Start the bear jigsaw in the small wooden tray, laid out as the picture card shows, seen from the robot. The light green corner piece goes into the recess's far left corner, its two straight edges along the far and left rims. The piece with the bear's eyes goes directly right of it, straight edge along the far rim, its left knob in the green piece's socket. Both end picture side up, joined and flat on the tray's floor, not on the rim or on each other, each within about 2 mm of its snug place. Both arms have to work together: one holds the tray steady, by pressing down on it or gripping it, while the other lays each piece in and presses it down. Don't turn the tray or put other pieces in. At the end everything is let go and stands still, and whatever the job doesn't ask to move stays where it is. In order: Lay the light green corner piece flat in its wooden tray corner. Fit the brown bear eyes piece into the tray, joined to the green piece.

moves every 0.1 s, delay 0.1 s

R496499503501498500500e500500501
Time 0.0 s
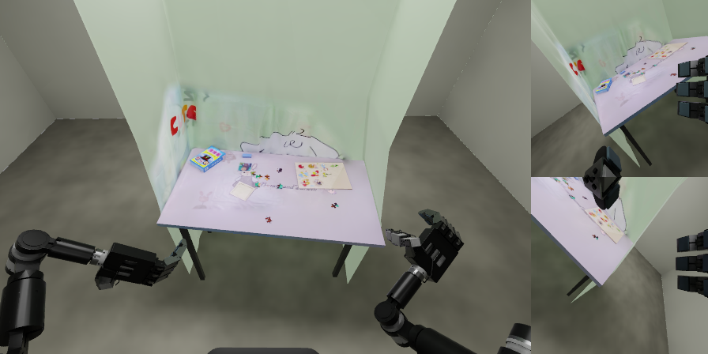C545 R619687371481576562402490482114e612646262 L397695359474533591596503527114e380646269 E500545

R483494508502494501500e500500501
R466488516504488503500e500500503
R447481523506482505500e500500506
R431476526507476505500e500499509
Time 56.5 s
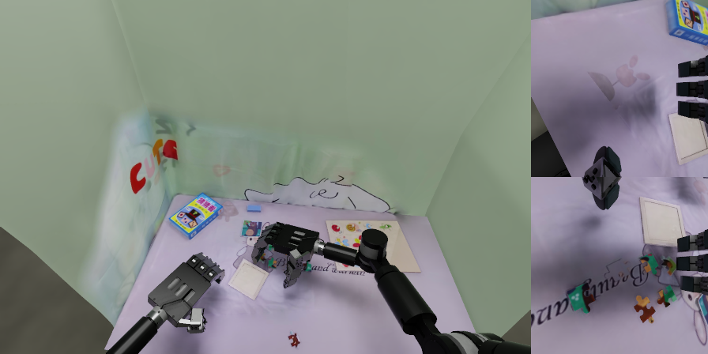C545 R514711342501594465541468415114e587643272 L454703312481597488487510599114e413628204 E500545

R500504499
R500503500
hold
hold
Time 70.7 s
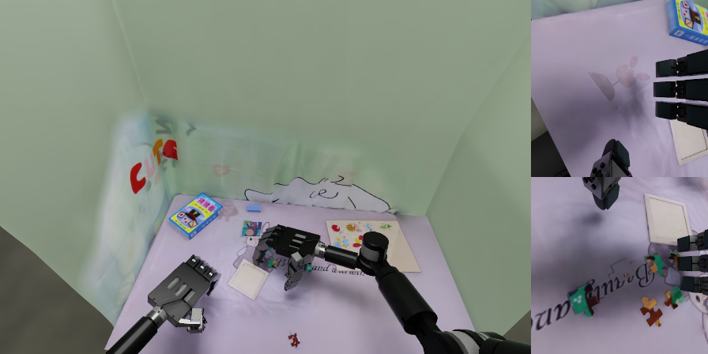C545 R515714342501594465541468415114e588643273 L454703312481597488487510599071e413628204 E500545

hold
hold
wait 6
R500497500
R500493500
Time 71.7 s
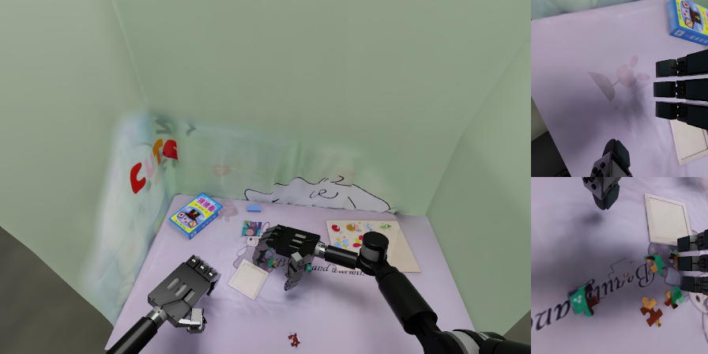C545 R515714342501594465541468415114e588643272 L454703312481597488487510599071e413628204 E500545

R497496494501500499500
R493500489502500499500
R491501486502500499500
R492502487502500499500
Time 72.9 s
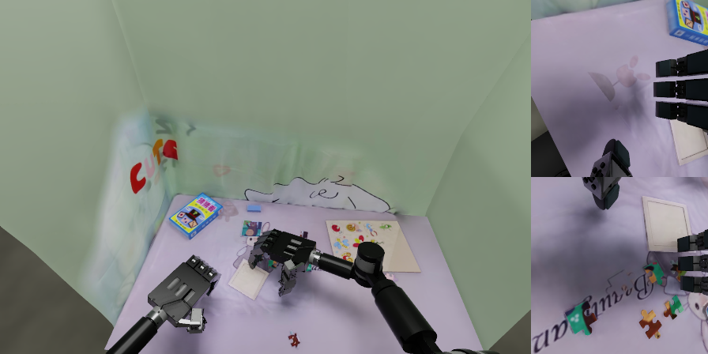C545 R510715338502595469535470411114e584643264 L454703312481597488487510599071e413628204 E500545

R487500500500505500500
R487500501500505500500
R487500501500506500500
R487500501500506501500
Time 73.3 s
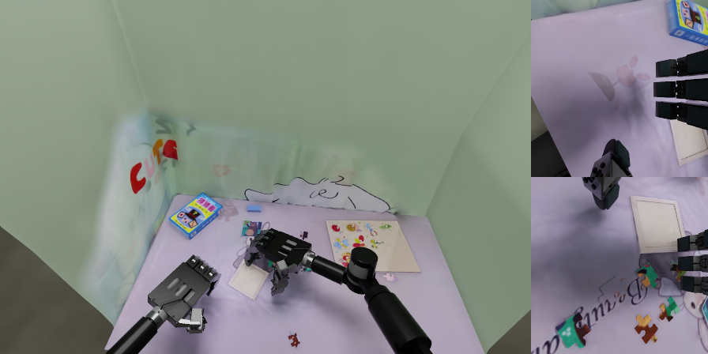C545 R506715339500595470529471409114e580642261 L454703312481597488487510599071e413628204 E500545

R487500501500505501500
R487500501499506500500
R487500501500506500500
R488500501500505500500
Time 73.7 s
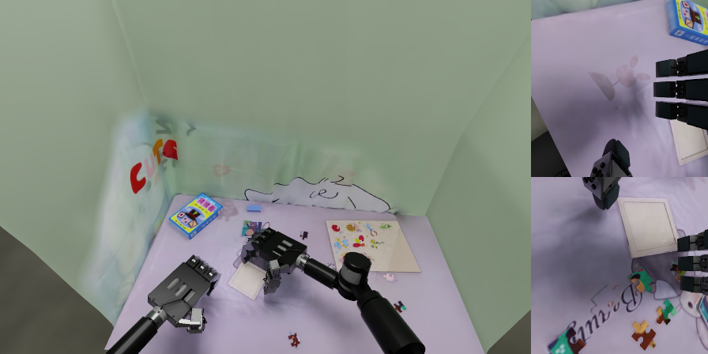C545 R501715340497595470520471406114e576641259 L454703312481597488487510599071e413628204 E500545

R493500500499503501500
R493499500500503501500
R491500501500504500500
R491500500500504500500e500501498
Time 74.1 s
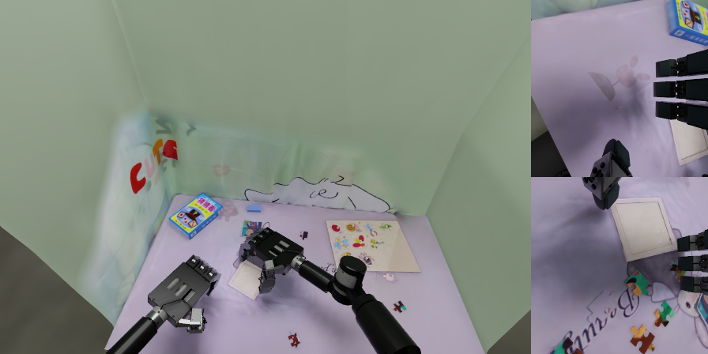C545 R498715340495595471515472405114e573640257 L454703312481597488487510599071e413628204 E500545

R492500500500503501500e502502498
R493500501500503500500
R493500501499503500500
R494500500500503500500
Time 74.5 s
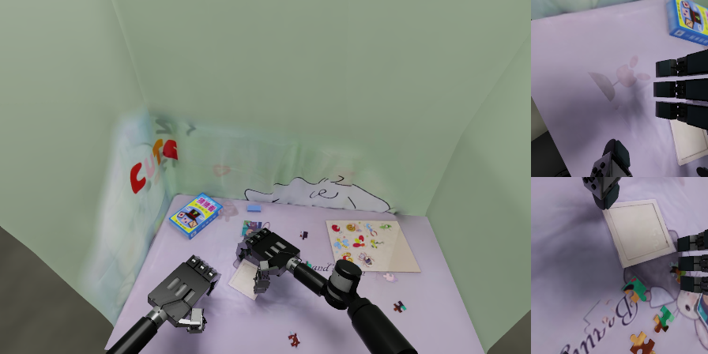C545 R494715340494595471510471405114e572639256 L454703312481597488487510599071e413628204 E500545

R494500500
R494500500499502501500e502502500
R495500500e503503500
R496500500500502500500
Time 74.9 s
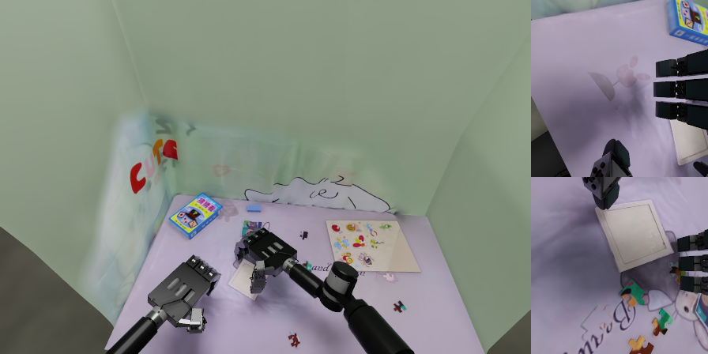C545 R492715341493595471507471404114e571639256 L454703312481597488487510599071e413628204 E500545

R496500500
R496500500500502501500
R497500500
R497500500
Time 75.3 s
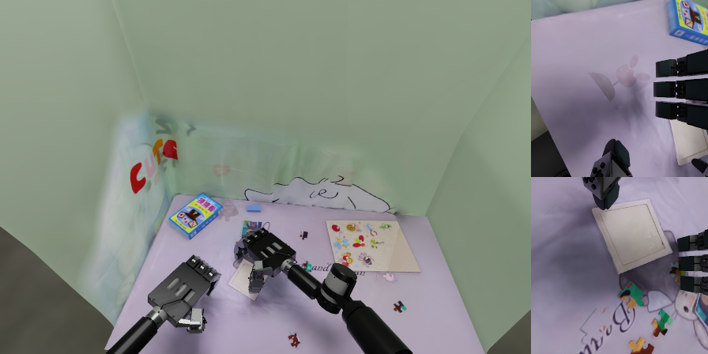C545 R491715341493596472505472404114e571638256 L454703312481597488487510599071e413628204 E500545

R497500500499501500500e504503500
R497500500499502500500e504503500
R497500500
R496500500500501501500
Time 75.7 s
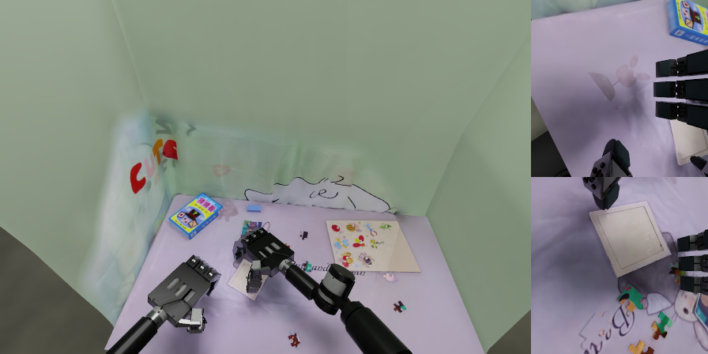C545 R490715341492595471503471404114e571639256 L454703312481597488487510599071e413628204 E500545

R497500500500502501500
R496499500
R496500501
R497500501500501500500
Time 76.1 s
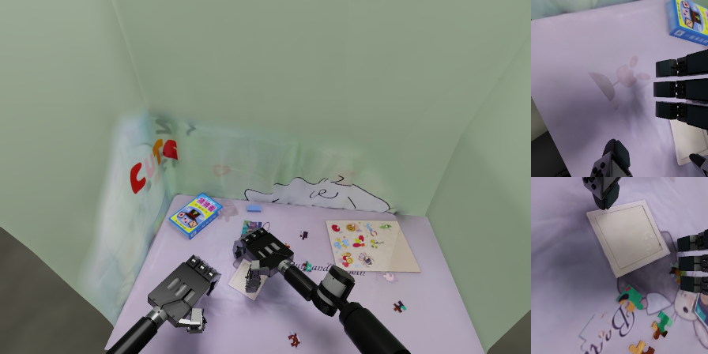C545 R489715341492596472502472404114e570638256 L454703312481597488487510599071e413628204 E500545

R498500499
Re504503500
Re505504500
hold
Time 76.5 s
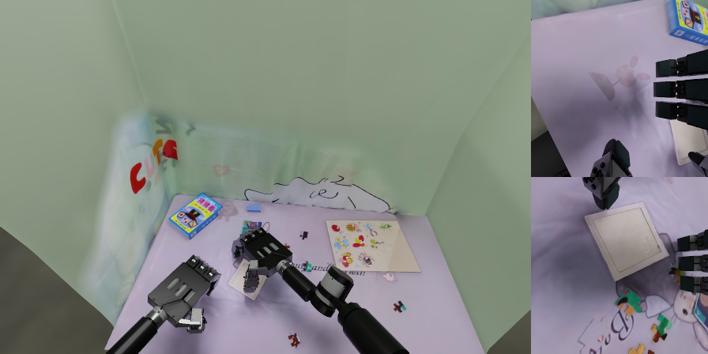C545 R488715341491595471501471404114e570638256 L454703312481597488487510599071e413628204 E500545

hold
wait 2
R497500500500504500500
R495500498500508500500
R493499496500509501500
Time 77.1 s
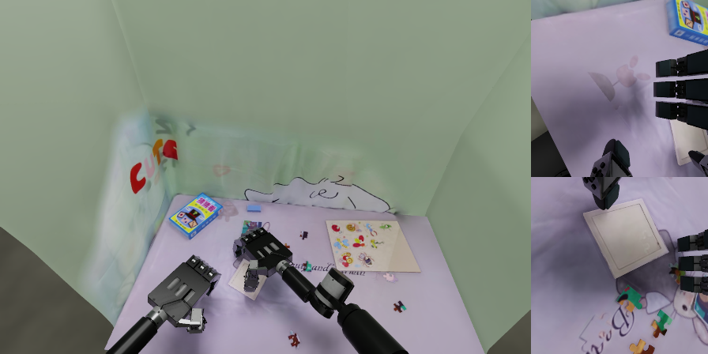C545 R488715342492596473497473404114e569637256 L454703312481597488487510599071e413628204 E500545

R493500496499509502500
R493499496499509502500
R493499497500509501500
R492499497500509501500
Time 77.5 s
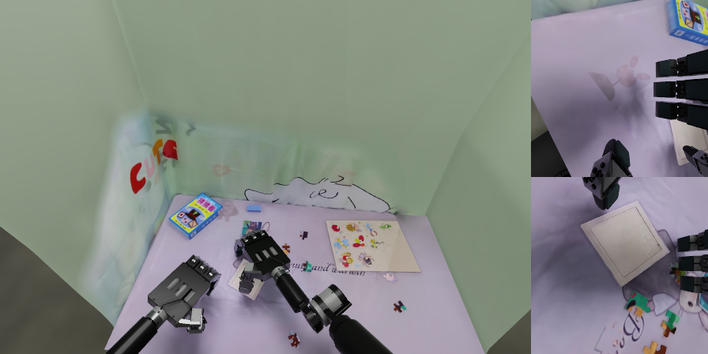C545 R486715341488596475485473405114e562633253 L454703312481597488487510599071e413628204 E500545

R493499497499509502500
R495500497499506502500e499500501
R496500498500505501500e501501503
R497501499500506500500
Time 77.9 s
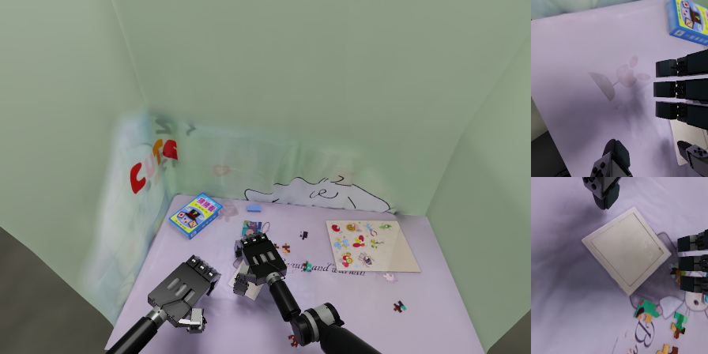C545 R484715339484596476475473407114e559630254 L454703312481597488487510599071e413628204 E500545

R496500499499506500500
R497497499499504501500
R499494499
R500493500
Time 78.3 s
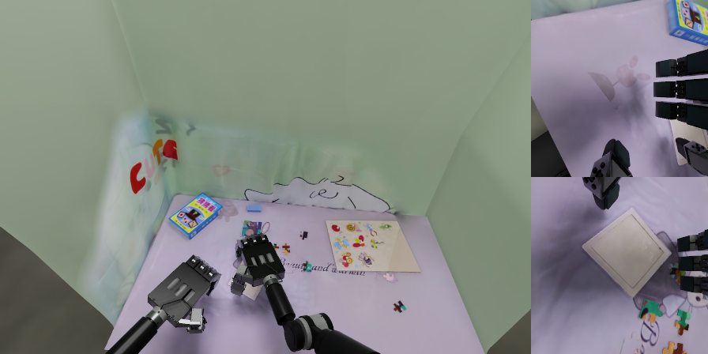C545 R483715339483596477469472409114e558629255 L454703312481597488487510599071e413628204 E500545

R500493500
R499496499e503504494
Re504505498
hold
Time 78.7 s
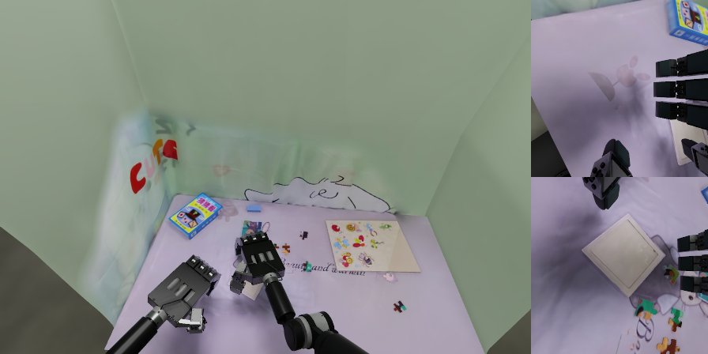C545 R483712339483596477469472409114e557629251 L454703312481597488487510599071e413628204 E500545

hold
hold
hold
R501500501501499500500e501501500
R503499502502499500500e503503498
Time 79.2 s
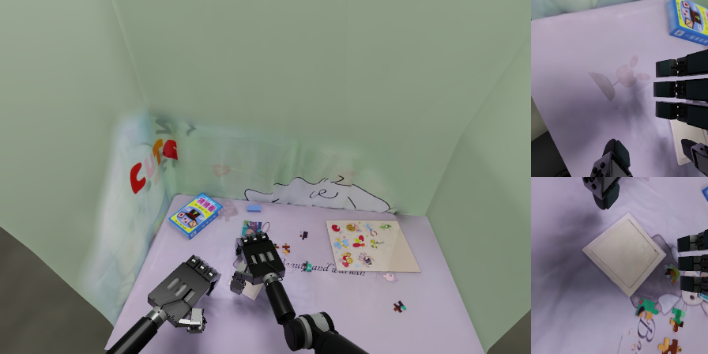C545 R483712339482596477469472409114e558630251 L454703312481597488487510599071e413628204 E500545

R506498503504498500500e505504496
R509497503505497501500e507505494
R511497502506495500500e509507492
R512496500507493500500e511508490
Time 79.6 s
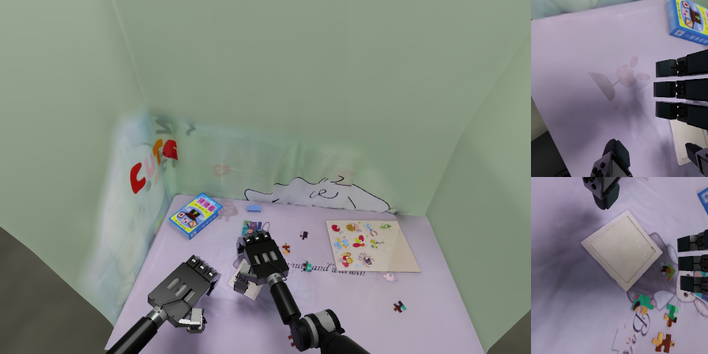C545 R485711340482596480472475407114e560631250 L454703312481597488487510599071e413628204 E500545

R513496497508491500500e513508489
R514497493507490499500e514509487
R514498488506488499500e516509485
R514499483505487498500e517508485
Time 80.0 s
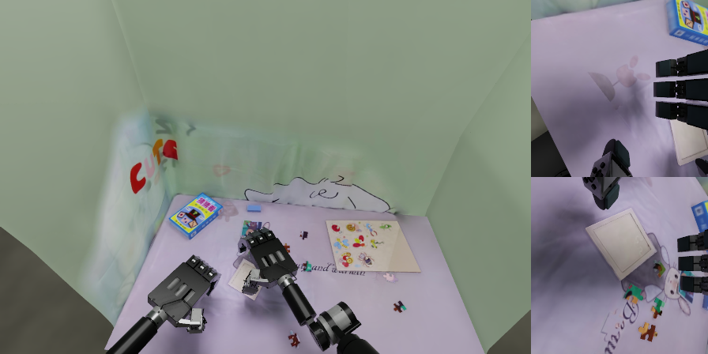C545 R490708338482598488486486402114e565634244 L454703312481597488487510599071e413628204 E500545

R516501480504487496500e517508484
R516503476502486496500e518507483
R518505473501486495500e519507484
R519506472500487494500e519506483
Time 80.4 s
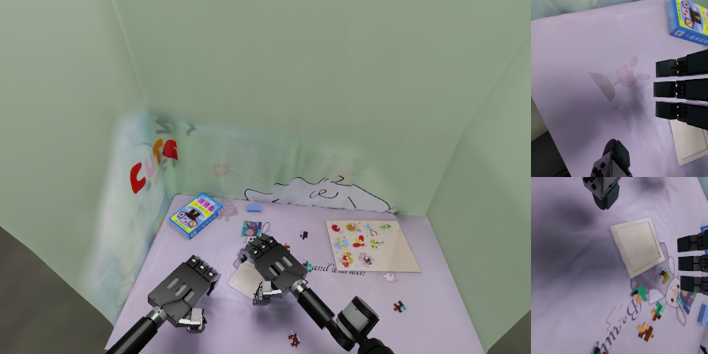C545 R495708331487599489502490401114e572637238 L454703312481597488487510599071e413628204 E500545

R519506472499488494500e518504484
R520506472498489493500e517503485
R520505474498490493500e516503486
R519505477498492493500e515502487
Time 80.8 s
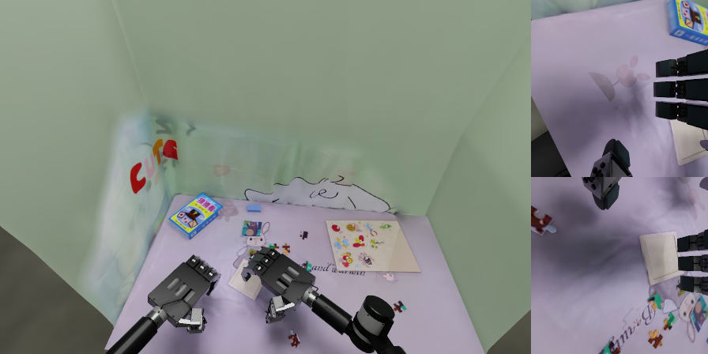C545 R504709318498599485520486403114e580639231 L454703312481597488487510599071e413628204 E500545

R517504481497494494500e513502489
R514503485498495495500e510501492
R511502489499496496500e507501494
R506501493499498498500e504501496
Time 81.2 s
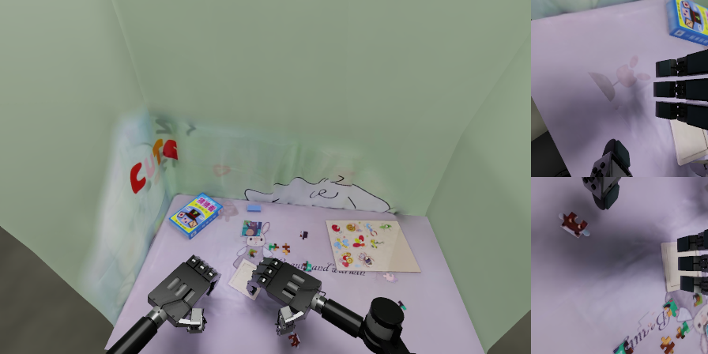C545 R510710311506598482526481405114e584639227 L454703312481597488487510599071e413628204 E500545

R503501498e502501499
hold
hold
hold
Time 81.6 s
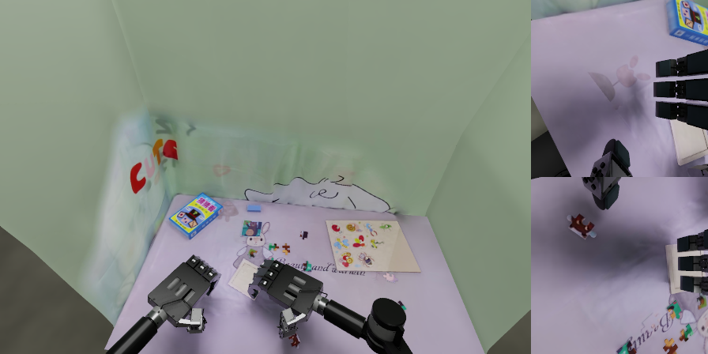C545 R511711309508598481528480406114e586639226 L454703312481597488487510599071e413628204 E500545

hold
L505502503499500499509
L511503506499499498509
L512503508
L513503507500499498500e498506507
L513502507499499497500e495507507
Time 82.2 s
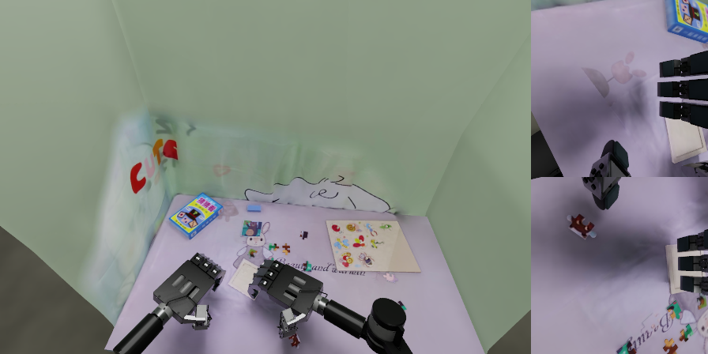C545 R511711309508598481528480406114e586639226 L458704314483598487486510598079e415629206 E500545

L510502505499499497500
L509503506500499499509
L512503506499499498509
L513502507e500506508
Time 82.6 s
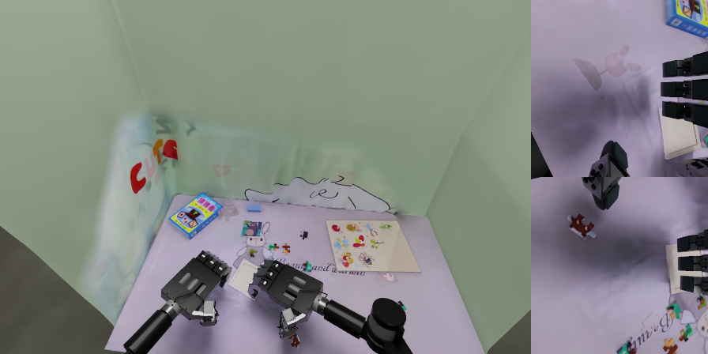C545 R511711309508598481528480406114e586639226 L462705316486598486485512598087e416630209 E500545

L512503507500499498500e499506508
L512503507499499497500
L510502506
L510502506500499499510
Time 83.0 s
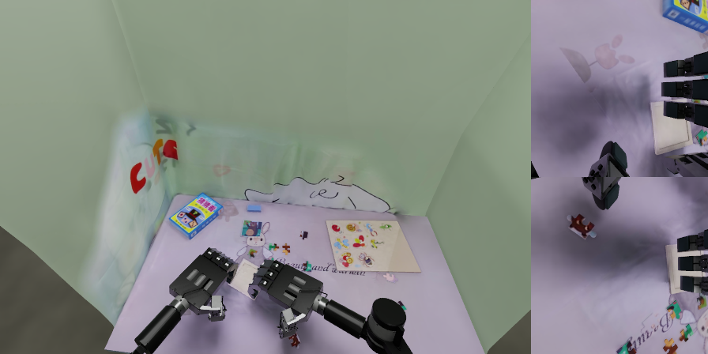C545 R511711309508598481528480406114e586639226 L467706319489598485485513598088e417632212 E500545

L511503506500498498510
L513502507499499497500e504504509
L513502507499499498500e500506509
L513503507500499498500
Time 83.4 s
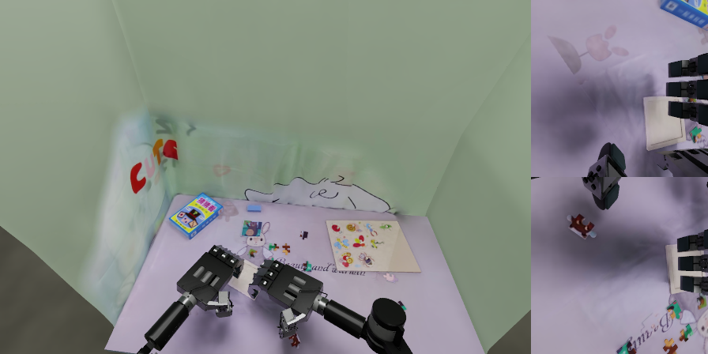C545 R511711309508598481528480406114e586639226 L472707322492598484483514598097e421633215 E500545

L510503505
L510502506499499498509
L511502507499499497509
L513502507
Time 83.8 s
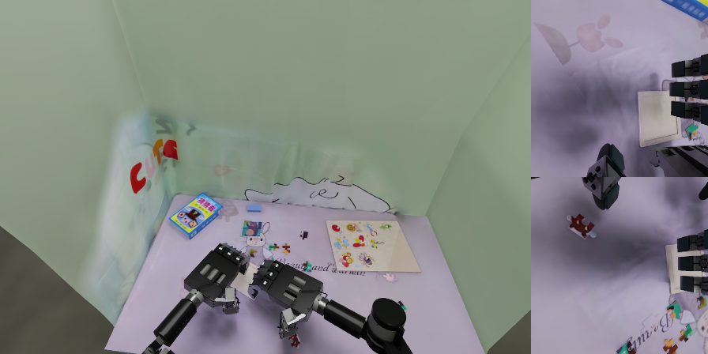C545 R511711309508598481528480406114e586639226 L476708323494598483483516597103e423633218 E500545

L512503507500499498500
L512503507499498498500e503503509
L510502506e500504508
L510501505499499497509
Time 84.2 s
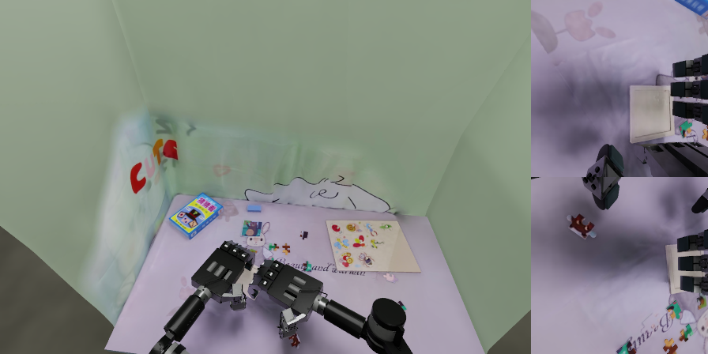C545 R511711309508598481528480406114e586639226 L481709327497598483481516597105e426634222 E500545

L509502505500500498509
L508503505500500498500
L507502505
L507501504499499499500
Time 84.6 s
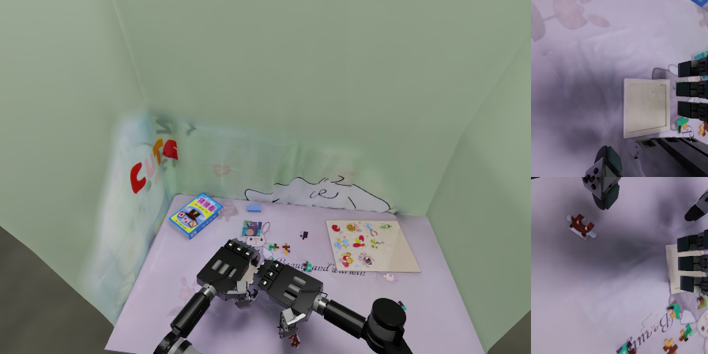C545 R511711309508598481528480406114e586639226 L485710328500598482482518597114e427635225 E500545

L506501503
L506501503
L505501503500499499500
L504501503
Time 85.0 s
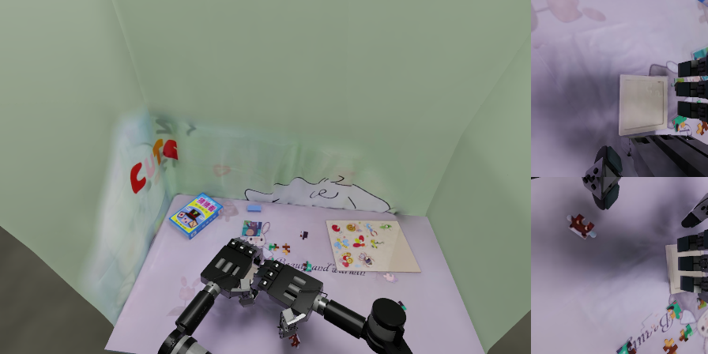C545 R511711309508598481528480406114e586639226 L487710330501598481481519596114e430634227 E500545

L504501502
L504501502
L504501502500500499500
L502501502
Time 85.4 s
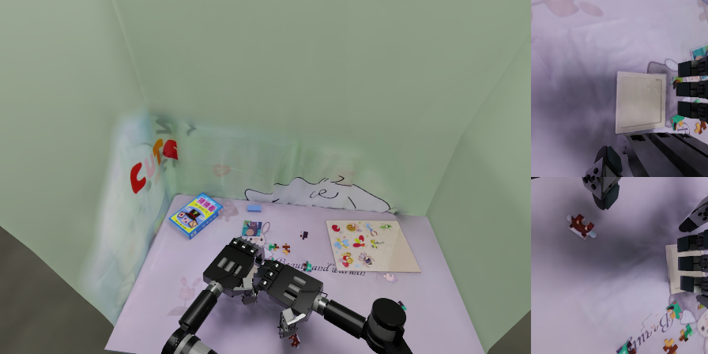C545 R511711309508598481528480406114e586639226 L489710330502598481481519596114e432634228 E500545

L501502501
L500503500
L500503500
L500503500
